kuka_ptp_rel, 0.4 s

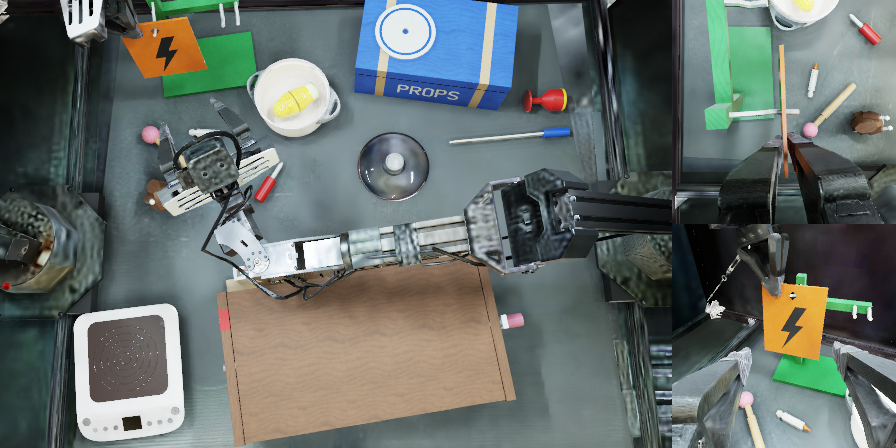R joints 5 54 -44 -90 68 100, 139 200 206, 89 45 -8, 45 -89 0, 63. L joints 67 -9 20 -21 74 62, 273 284 197, -7 -35 -93, -98 -13 12, 3. Camera -163 12 949, 21 1 -98, -2 -100 -1

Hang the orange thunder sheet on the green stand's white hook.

R: GRIP(63.2)
L: PTP_REL {A1 0.64, A2 1.17, A3 -0.79, A4 -0.08, A5 -0.13, A6 0.74}
L: GRIP(0.0)
